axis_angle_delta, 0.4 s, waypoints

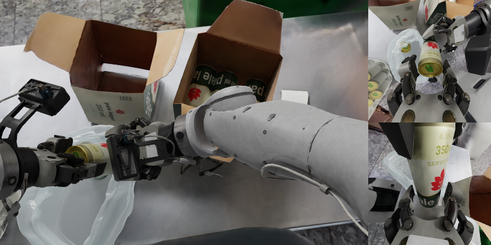R 373 111 253, 1 87 -50, 97 12 21, 77. L 350 152 327, 24 -49 -84, -47 -81 33, 61. Camera 180 7 912, 35 -4 -94, -12 -99 0

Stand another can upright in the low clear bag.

right position: 0.0 -0.8 0.8; rotation: -0.77 0.64 0.03 0.2; gripper: 7.8
left position: 0.2 -0.1 0.1; rotation: 0.64 0.35 0.69 0.8; gripper: 3.2
